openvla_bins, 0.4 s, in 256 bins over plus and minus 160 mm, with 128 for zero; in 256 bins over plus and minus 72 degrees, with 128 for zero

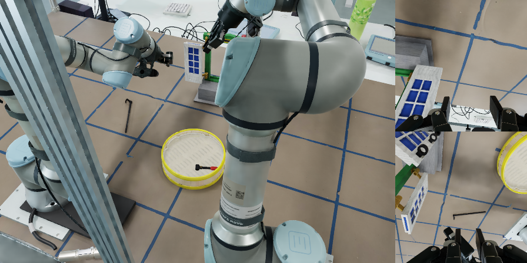R 33 -277 1084, -50 55 66, -10 73 -68, 23. L -139 -252 1216, 17 11 98, -98 -7 18, 56. Camera 928, 0 -68 -73

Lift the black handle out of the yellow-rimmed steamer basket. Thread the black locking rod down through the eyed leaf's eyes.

128 186 114 154 95 75 66 85 154 155 87 121 129 158
